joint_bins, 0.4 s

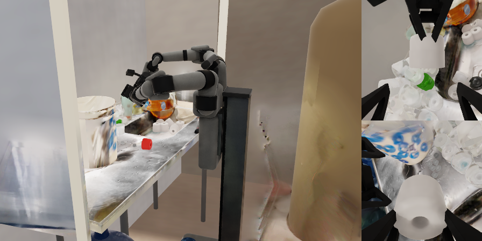R joints -87 63 -71 -92 98 51 -43, 484 -126 235, 14 81 -57, 60 -53 -60, 44. L joints -92 58 -91 -119 49 -8 -4, 462 -37 243, 47 -83 -31, -81 -25 -54, 79. Torso joints 609. Base. Camera -337 1697 796, 28 -90 -34, -96 -30 0

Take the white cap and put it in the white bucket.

128 128 128 128 128 128 128 90 134 121 126 128 120 123 140 231 128 128 128 128
